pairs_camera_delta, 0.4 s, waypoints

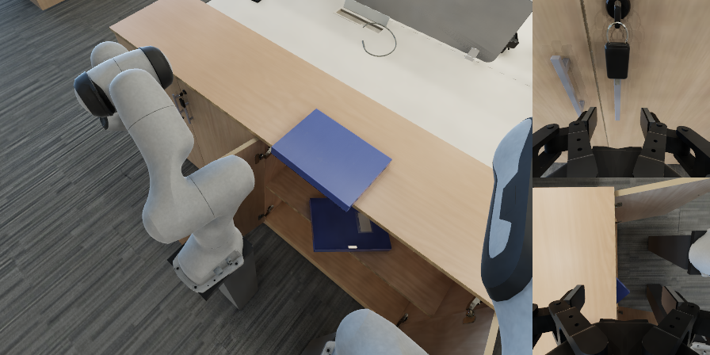R 453 98 588, 1 51 86, -68 63 -37, 85. L -391 -269 1346, 53 -21 82, 74 58 -34, 49. Camera 1278, 0 -50 -87

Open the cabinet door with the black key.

L: position x=+31 y=-9 z=+59 rotation rx=+1.8 ry=+1.4 rz=-0.6 grip=+1
